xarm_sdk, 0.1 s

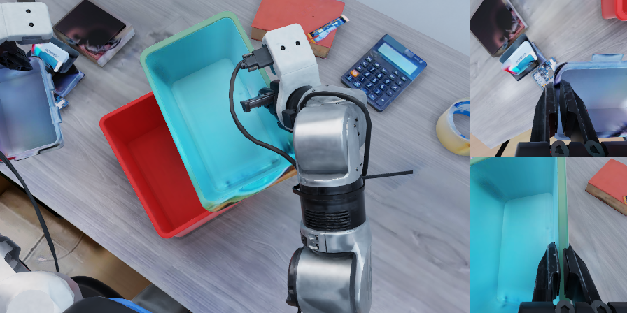R 371 109 197, 27 64 -72, 85 -51 -14, 2. L 227 441 173, 23 2 -97, -62 -77 -16, 2. Camera 112 -16 696, 30 20 -93, 56 -83 0
right.set_servo_cartesian([371.3, 109.1, 197.2, -169.4, -42.7, 51.5])
right.set_gripper_position(25)
left.set_servo_cartesian([226.5, 440.9, 172.8, -170.5, -9.8, -40.7])
left.set_gripper_position(20)

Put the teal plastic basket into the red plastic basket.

right.set_servo_cartesian([350.7, 135.3, 198.9, -164.6, -41.0, 51.8])
right.set_gripper_position(0)
left.set_servo_cartesian([226.4, 440.9, 172.8, -170.4, -9.8, -40.7])
left.set_gripper_position(0)
